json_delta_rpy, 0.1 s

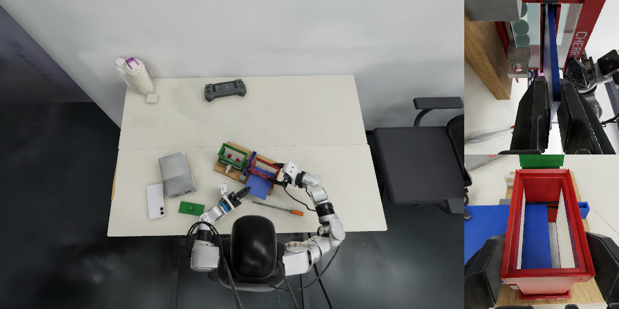R 327 -100 108, 36 83 -43, 91 -40 0, 58. L 263 -5 72, 61 -80 0, -1 -1 100, 5. Camera 36 51 1104, 34 2 -94, 3 -100 -1

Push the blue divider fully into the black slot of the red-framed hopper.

{"right": {"grip": 0.22}, "left": {"position": {"x": 2.3, "y": -0.7, "z": 0.2}, "grip": 0.00}}
